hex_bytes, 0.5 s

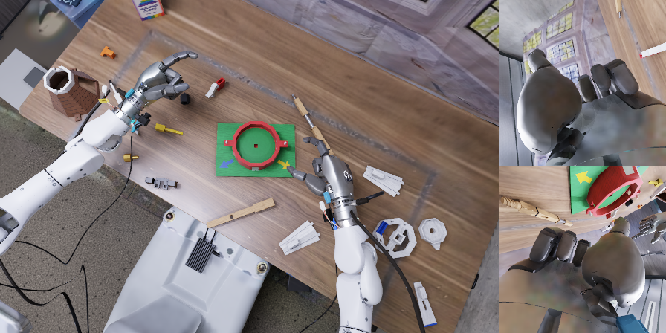R 133 824 216, -67 59 46, -51 9 -86, 74, tips -46 -127 239, -46 -216 240, -13 -152 139, 9 -147 136, 26 -157 126. L -151 735 409, 98 -20 -7, 14 34 93, 95, tips -47 106 241, -49 218 239, -12 144 142, 9 141 144, 23 151 131. Camera 956, 0 97 23, 100 0 0

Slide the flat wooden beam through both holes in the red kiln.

81E9D28A66DDB7B56E53C8147CF80281F85480A800800800800800800800800800800800800800800800000800800800800800800800800800800800800800800800
